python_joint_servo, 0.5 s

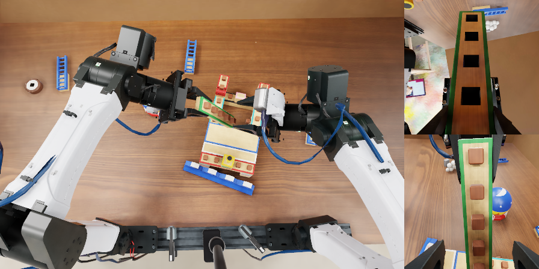R joints 9 72 54 -30 -58 -52, 274 -61 250, 21 89 -40, 98 -17 13, 56. L joints -17 93 82 -59 58 -104, 284 15 273, -7 -88 -48, 97 -17 16, 31. Camera 61 29 780, 30 -1 -95, -2 -100 0
right.servo_j([0.161, 1.263, 0.946, -0.527, -1.018, -0.909])
right.gripper.move(0.056)
left.servo_j([-0.298, 1.620, 1.439, -1.023, 1.019, -1.818])
left.gripper.move(0.031)

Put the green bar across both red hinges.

right.gripper.move(0.055)
left.servo_j([-0.296, 1.642, 1.433, -1.021, 1.068, -1.822])
left.gripper.move(0.000)
